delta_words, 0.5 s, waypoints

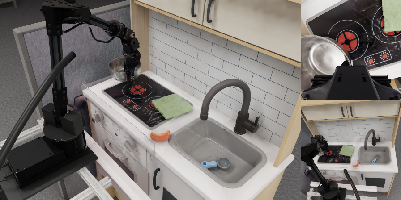R -73 514 845, -3 99 11, 30 11 -95, 6. Camera 658, 0 59 81, 100 0 0

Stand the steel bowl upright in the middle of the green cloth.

R right 126 down 3 near 97 tipleft 1 close 6
